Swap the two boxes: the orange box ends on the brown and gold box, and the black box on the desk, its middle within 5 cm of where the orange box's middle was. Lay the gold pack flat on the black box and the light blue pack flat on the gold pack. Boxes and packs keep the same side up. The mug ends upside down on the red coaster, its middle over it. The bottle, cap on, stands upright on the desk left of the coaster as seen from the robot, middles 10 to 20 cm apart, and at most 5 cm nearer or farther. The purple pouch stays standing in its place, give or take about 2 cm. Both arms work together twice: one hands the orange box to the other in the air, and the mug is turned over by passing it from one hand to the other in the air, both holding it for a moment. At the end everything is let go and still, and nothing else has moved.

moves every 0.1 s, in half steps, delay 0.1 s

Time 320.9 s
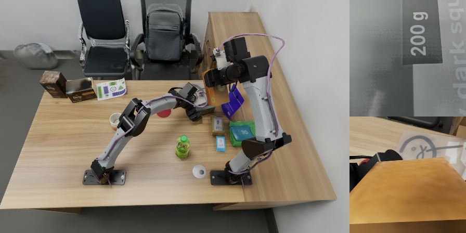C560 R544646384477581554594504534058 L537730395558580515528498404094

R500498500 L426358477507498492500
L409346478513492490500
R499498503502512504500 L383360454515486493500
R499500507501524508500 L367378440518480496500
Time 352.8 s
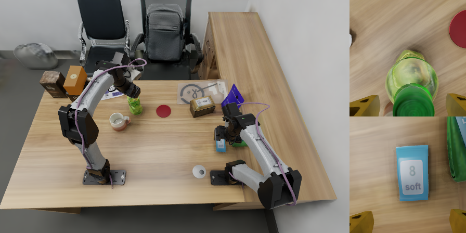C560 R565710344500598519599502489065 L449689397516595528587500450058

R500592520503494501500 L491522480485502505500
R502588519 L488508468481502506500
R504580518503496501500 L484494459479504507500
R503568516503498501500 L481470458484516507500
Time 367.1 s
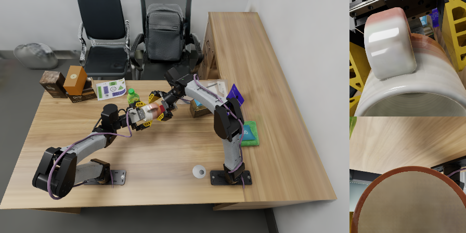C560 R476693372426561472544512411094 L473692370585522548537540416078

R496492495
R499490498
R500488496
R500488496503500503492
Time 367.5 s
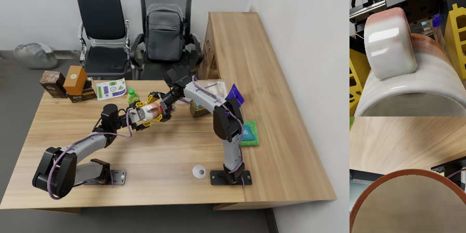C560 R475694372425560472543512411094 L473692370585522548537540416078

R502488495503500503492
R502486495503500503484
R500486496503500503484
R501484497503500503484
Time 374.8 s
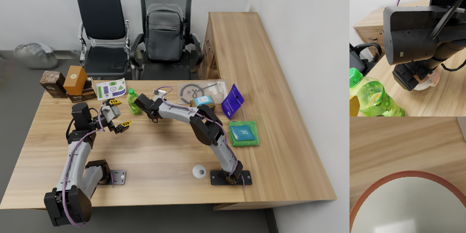C560 R482718397508573568598506482085 L448680364578525557550528419094

R547526521516518477490
R546514519517518479490
R542512516513516481490
R541512517511514482490
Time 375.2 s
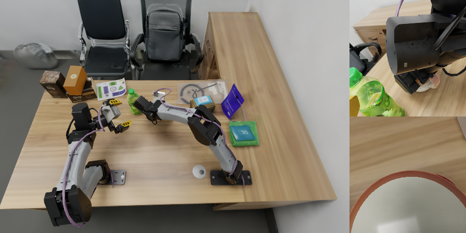C560 R482720396511570570598504480085 L448681364578525557551528418094

R541510517510512482490
R540510515508510483490
R538510511504508485490
R535510508501506487490
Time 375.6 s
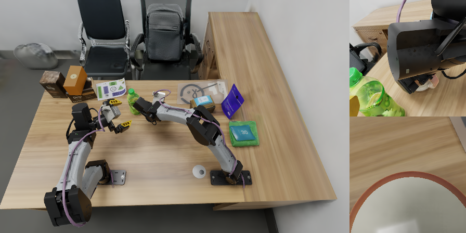C560 R483720398514567573597505478085 L448681364578525557551528418094

R531510506499504487490
R530510504497504488490
R530510504496504486490
R514490498497500493490
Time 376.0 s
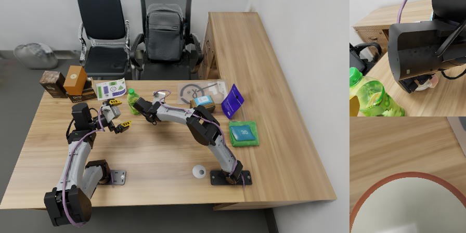C560 R483720398514566574597505477085 L448681364578525557551528419094

R497470493498496501490
R505454496504500498490
R513440501508504494490
R524430509511508491490
R535422515514510487490
R530424517515510489490
R515422518518508496490
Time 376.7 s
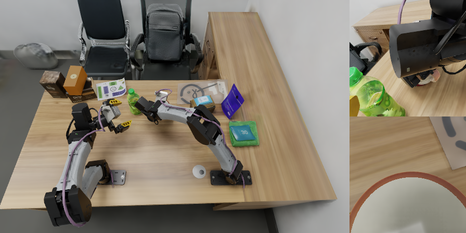C560 R491720399524565572596495472085 L448681364578525557551528419094

R492424512519502502490
R478426505517500508490
R472428506518498510490
R469430505516498510490
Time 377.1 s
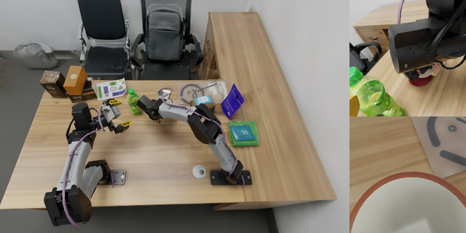C560 R493719400528563573595492470085 L448681364578525557551528419094

R469438505517498512490
R468442506517496512490
R469450505517496512490
R469458505517496512490
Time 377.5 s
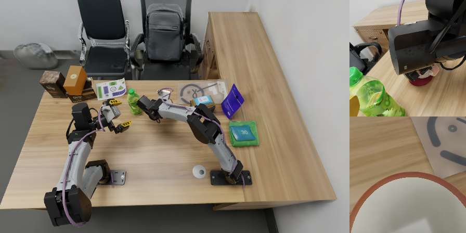C560 R493719401528562573595493470085 L448681364578525557551528419094

R472466502513496509490
R476468500512496508490
R471488494502492510490
R466508487492490512490
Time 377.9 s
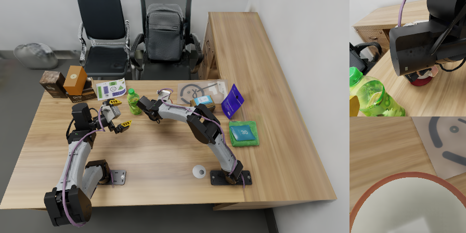C560 R492720401528561575595494469085 L448681364578525557551528419094

R462510484491488513490
R460514481488486512490
R460514481488486512490
R460514481488488512490
R460514481489488514490
R461512482489488514490
R461512482488486512490
R460512481488486512490
R460514481488486512490
R460514481488488512490
R462512480486488513490
R464510479485488511490
R466500478485486511490
R468490477484488509490
R466478478487488510490
R465466481488488512490
R460464481490486511490
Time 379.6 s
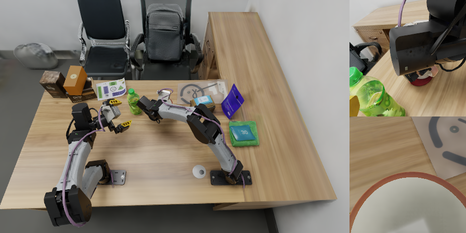C560 R493720401527562574595494470085 L448681364578525557551528419094

R459460481491488513490
R460460481492488512490
R461462482494488511490
R462462484498488510490
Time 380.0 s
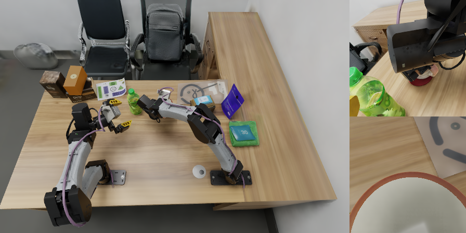C560 R492720401527564572595494470085 L448681364578525557551528419094

R462462484498488510490
R462462484498488510490
R464462483498488510490
R467462486498490510490
R471464489500492511490
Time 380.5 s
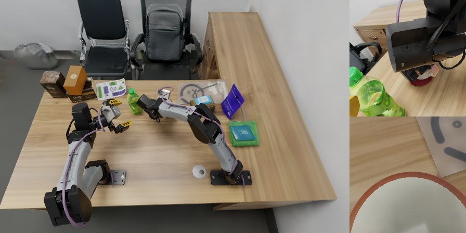C560 R491719400525566571596494472085 L448681364578525557551528419094

R477464493504494509490
R487466501506498508490
R498466510508502507490
R503466512509504505490
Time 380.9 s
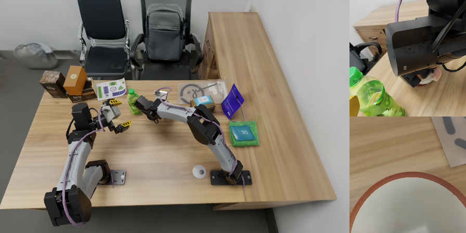C560 R488719397521569570597495476085 L448681364578525557551528419094

R503472512509504505490
R502482510507504501490
R505492506
R504498505
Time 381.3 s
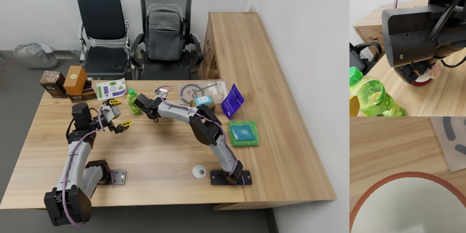C560 R487715398519568571597498476085 L448681364578525557551528419094

R506502504
R505504502
R503506501
R503506501
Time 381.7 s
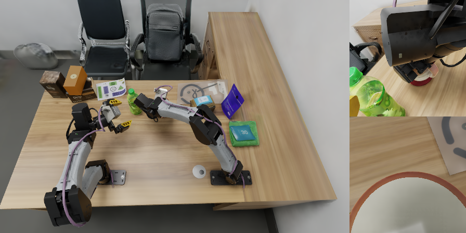C560 R487714399520566572597498475085 L448681364578525557551528419094

R500508500
R500508500
R500508500
R500508500
R500508500
R498508501498500501490
R496510502501500502490
R495518502
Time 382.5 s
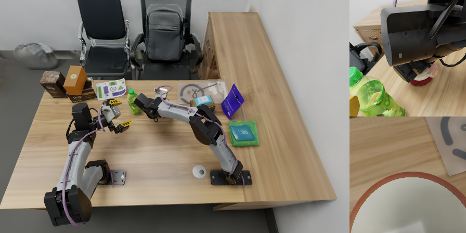C560 R488714399520566573597498475085 L448681364578525557551528419094

R495526502
R498540501
R503552497
R506556495496500495490
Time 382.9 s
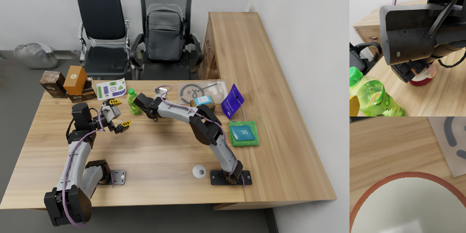C560 R486714400518565574597502475085 L448681364578525557551528419094

R510554493495500494490
R506544495495498494490
R506536495496498495490
R506532495496498495490
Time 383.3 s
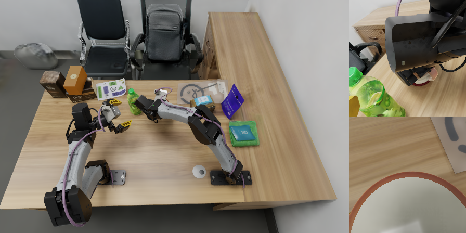C560 R487717399519565573597501475085 L448681364578525557551528419094

R506532495496498495490
R507532492495498494490
R507530492495498494490
R506526495495500494490
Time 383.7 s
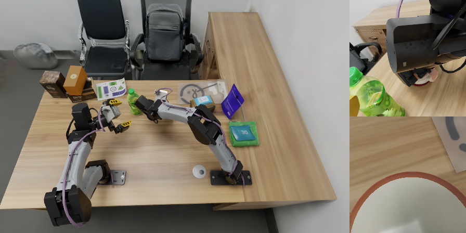C560 R487719399519565573597500475085 L448681364578525557551528419094

R503520497
R501512497
R501510497
R501510497
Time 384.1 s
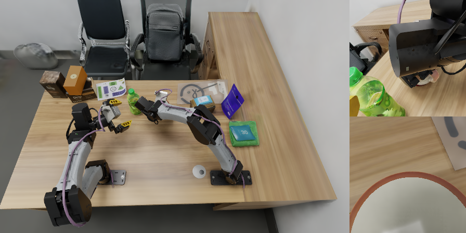C560 R487720399520565573597499475085 L448681364578525557551528419094

R501510497
R502510499
R502510499
R502510499
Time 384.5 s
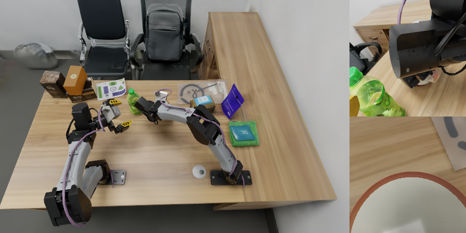C560 R487720399520565573597499475085 L448681364578525557551528419094

R502510499
R501510497
R501508497
R501508497
R502508499
R501508497
R497494499501500502514
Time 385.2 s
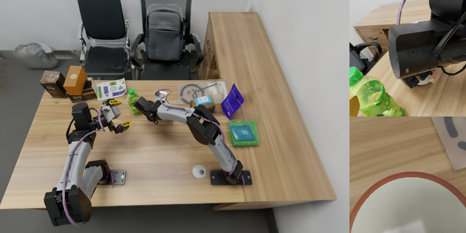C560 R487720399520565573597498475085 L448681364578525557551528419094

R496480500504500505511
R494474501507500506509
R491462500508500507500
R493460499508500507500
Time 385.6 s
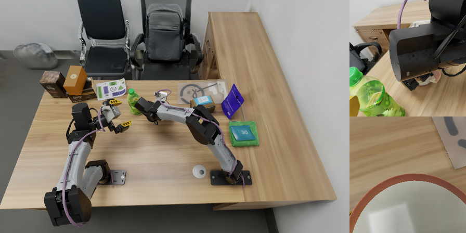C560 R487721399521565573597497474094 L448681364578525557551528419094

R495460498507500506500
R500448496505500502500
R503438492504500500500
R505412487
R503388483505502502500
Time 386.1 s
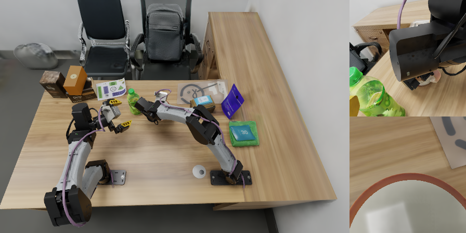C560 R488720398523566572597494475094 L448681364578525557551528419094

R501364478506502504500
R500344471508502507500
R504346465509504509500
R504356456508504507500
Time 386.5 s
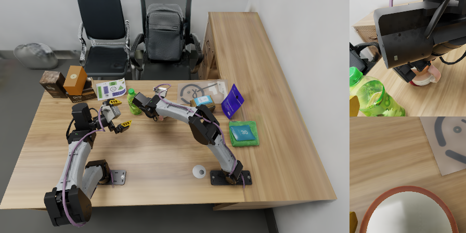C560 R488708397524567571596494473094 L448681364578525557551528419094

R502370457508502507500
R504382461507502506500
R506400469507502506500
R503410477508502507500
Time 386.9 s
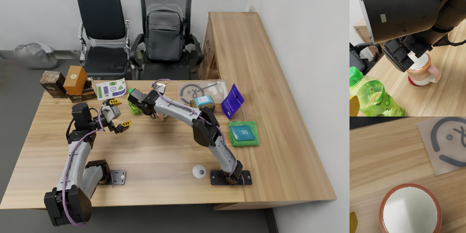C560 R486697393523567570596496473094 L448681364578525557551528419094

R505432482508502507500
R504446485507500506500
R505456487506500504500
R501456488509500505500
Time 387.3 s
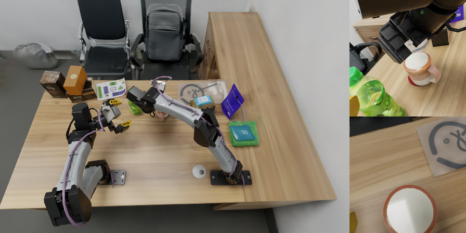C560 R486694392523567570596496472094 L448681364578525557551528419094

R500456489509500505500
R500454489510500507500
R500456491510500507500
R502462495507500506500
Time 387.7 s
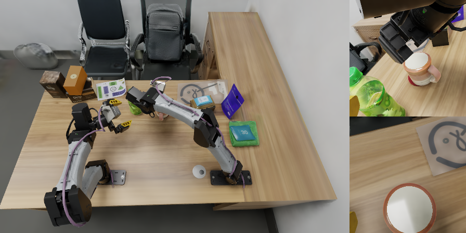C560 R485693391523567571596497473094 L448681364578525557551528419094

R506466499507502506500
R507478501
R503490501
hold
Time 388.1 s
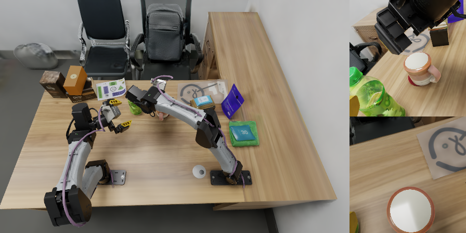C560 R486687391521565573596500472094 L448681364578525557551528419094

R500506500
R498506501
R498506501
R498506501
R498506501
R498506501
R498506501
R498506501
R498506501
R498504501
R498504501
R498504501
R500506500
R500506500
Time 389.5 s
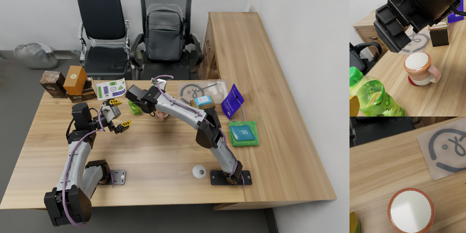C560 R486687391521565573596501472094 L448681364578525557551528419094

R500506500
R500506500
R499506498
R497506499
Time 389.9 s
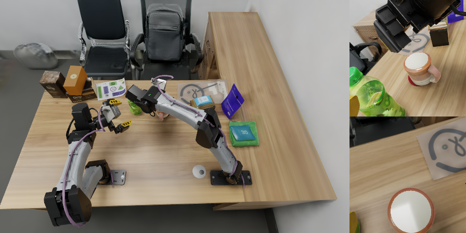C560 R486687391521565573596501472094 L448681364578525557551528419094

R500506500
R500506500
R500506500
R499506498
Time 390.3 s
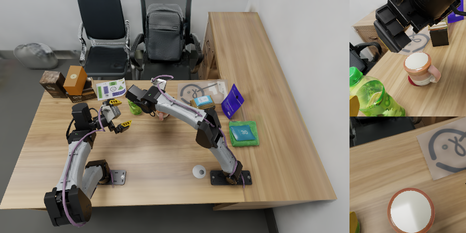C560 R486687391521565573596501472094 L448681364578525557551528419094

R500506500
R500506500
R500504500
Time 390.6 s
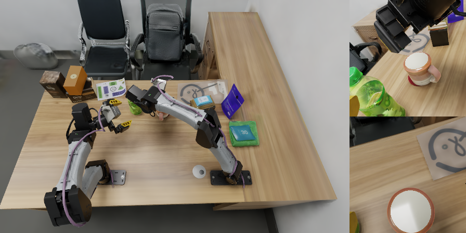C560 R486687391521565573596500472094 L448681364578525557551528419094

done
